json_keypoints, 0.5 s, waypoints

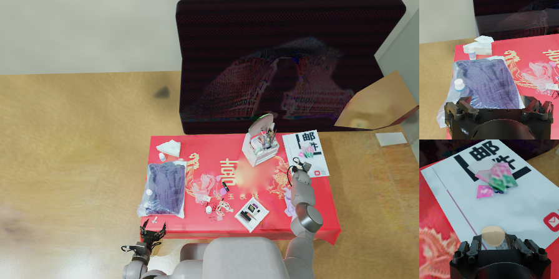R 649 -544 17, 54 -28 -79, -48 -88 -2, 41. L 295 321 198, 82 -12 -56, -16 -99 -2, 88. Camera 62 21 1518, 48 1 -88, -1 -100 -2
{"right": {"points": [583.5, -509.8, 111.6, 663.5, -517.1, 17.4, 634.1, -570.7, 16.4]}, "left": {"points": [196.4, 335.3, 265.4, 286.1, 267.4, 197.3, 303.6, 373.8, 199.6]}}

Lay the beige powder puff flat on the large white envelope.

{"right": {"points": [574.2, -510.4, 127.8, 658.7, -508.3, 33.0, 618.5, -581.7, 32.4]}, "left": {"points": [196.3, 335.1, 265.1, 286.1, 267.2, 197.0, 303.6, 373.6, 199.4]}}
